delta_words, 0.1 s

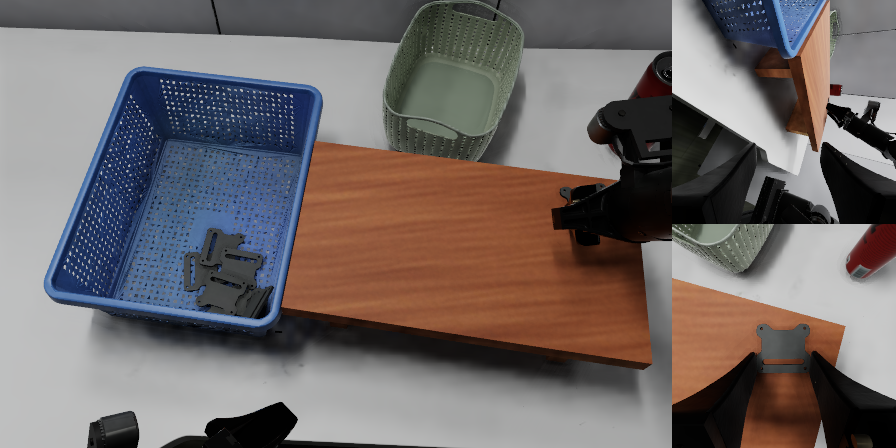R 266 560 321, -6 89 46, 99 0 13, 49. L -54 546 97, 64 44 63, 31 -90 32, 58. Camera 691, 0 88 48, 100 0 0

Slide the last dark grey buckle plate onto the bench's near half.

R left 1 up 1 near 3 tipnear 1 close 5 L right 0 close 1
